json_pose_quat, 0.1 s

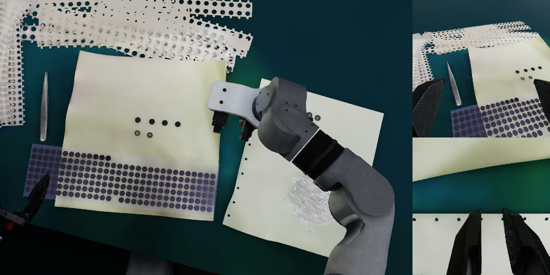R 328 -72 44, 8 23 -97, 97 -26 2, 18. L 229 278 157, 87 -38 -31, -38 -92 6, 82. Camera 149 -1 864, 17 0 -98, 0 -100 0
{"right": {"position": [0.328, -0.072, 0.044], "rotation": [0.068, -0.786, -0.606, -0.101], "gripper": 0.018}, "left": {"position": [0.229, 0.278, 0.157], "rotation": [0.138, 0.798, -0.140, 0.570], "gripper": 0.082}}

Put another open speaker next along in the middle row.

{"right": {"position": [0.331, -0.146, 0.042], "rotation": [0.075, -0.738, -0.666, -0.077]}}
